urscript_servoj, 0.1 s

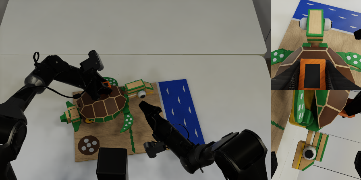R joints 38 104 -27 0 -63 -103, 323 -40 151, 76 63 -16, -2 27 96, 98. L joints -12 102 -78 -47 54 76, 393 98 194, 24 -66 -71, -91 -41 8, 28. Camera -239 -34 1082, 58 3 -82, 6 -100 0
servoj([0.6700, 1.8182, -0.4703, -0.0042, -1.1024, -1.7950]) # right
rq_move(3) # right
servoj([-0.2039, 1.7822, -1.3694, -0.8224, 0.9453, 1.3269]) # left
rq_move(184) # left

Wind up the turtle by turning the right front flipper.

servoj([0.6086, 1.6623, -0.4231, 0.0003, -0.9949, -1.6846]) # right
rq_move(0) # right
servoj([-0.1794, 1.8075, -1.3459, -0.8445, 1.0185, 1.5295]) # left
rq_move(255) # left
